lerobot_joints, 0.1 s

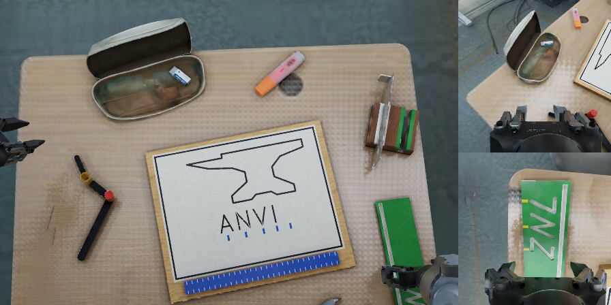R joints 3 23 -98 115 -78 0 -40, 267 -291 17, 31 1 -95, -8 100 -1, 87. L joints -26 -15 87 -83 -59 12 35, 501 375 170, 37 -44 -82, -77 -64 0, 43. Camera 110 50 1324, 28 -1 -96, -4 -100 0
{"right_j1.pos": 2.8, "right_j2.pos": 22.6, "right_j3.pos": -98.4, "right_j4.pos": 115.2, "right_j5.pos": -78.3, "right_j6.pos": -0.3, "right_j7.pos": -40.1, "right_grip.pos": 84, "left_j1.pos": -25.6, "left_j2.pos": -15.1, "left_j3.pos": 87.3, "left_j4.pos": -82.7, "left_j5.pos": -59.0, "left_j6.pos": 11.5, "left_j7.pos": 35.2, "left_grip.pos": 42}

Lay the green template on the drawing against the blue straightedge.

{"right_j1.pos": 2.3, "right_j2.pos": 23.5, "right_j3.pos": -98.4, "right_j4.pos": 114.2, "right_j5.pos": -78.1, "right_j6.pos": -0.6, "right_j7.pos": -39.5, "right_grip.pos": 82, "left_j1.pos": -25.6, "left_j2.pos": -15.1, "left_j3.pos": 87.3, "left_j4.pos": -82.7, "left_j5.pos": -59.0, "left_j6.pos": 11.5, "left_j7.pos": 35.2, "left_grip.pos": 43}
